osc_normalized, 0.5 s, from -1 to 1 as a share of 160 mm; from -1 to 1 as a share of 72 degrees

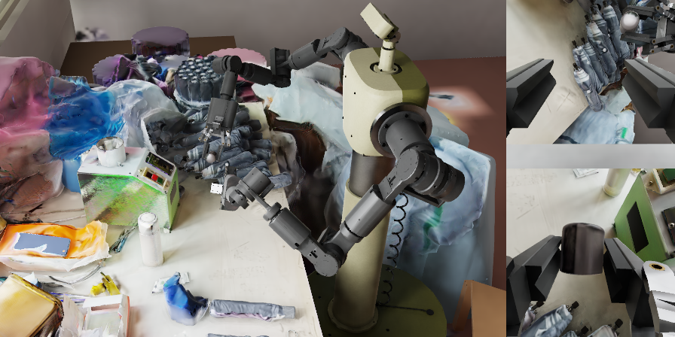R 505 -195 209, 29 63 -72, 94 -32 10, 35. L 467 6 225, 6 -86 -50, -19 -50 84, 58. Camera 533 1500 1315, -8 -82 -56, -99 10 0

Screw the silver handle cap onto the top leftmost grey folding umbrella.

[-0.177, 0.819, -0.024, 0.108, -0.105, 0.210, 0.20, 0.000, 0.000, 0.000, 0.000, 0.000, 0.000, -0.46]
